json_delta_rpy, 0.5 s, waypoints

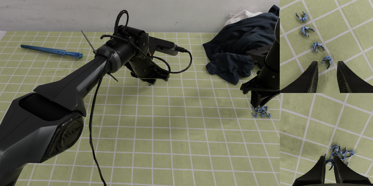R 428 -303 39, -1 0 -100, 28 -96 -1, 13. L 531 -9 30, 37 -21 -90, -49 -87 0, 23. Camera 11 18 525, 68 0 -73, 0 -100 -1

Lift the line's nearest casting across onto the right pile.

{"right": {"position": {"x": -0.9, "y": 0.1, "z": -7.8}, "rotation": {"roll": 0.2, "pitch": -0.2, "yaw": 0.0}, "grip": 0.00}, "left": {"position": {"x": 6.4, "y": -3.2, "z": -18.2}, "rotation": {"roll": -0.3, "pitch": -0.3, "yaw": 0.0}, "grip": 0.24}}
